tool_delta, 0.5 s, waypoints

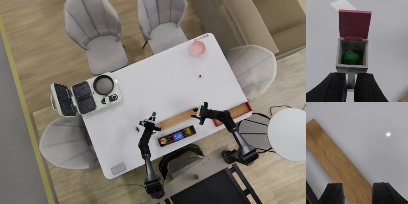R 272 1275 109, -67 73 15, 26 4 96, 22. L -11 1335 75, 30 57 77, 94 -3 -34, 5. Camera 1497, -1 99 15, 100 1 0

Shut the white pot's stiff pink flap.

R568492537515513478485 L513545507475504516495
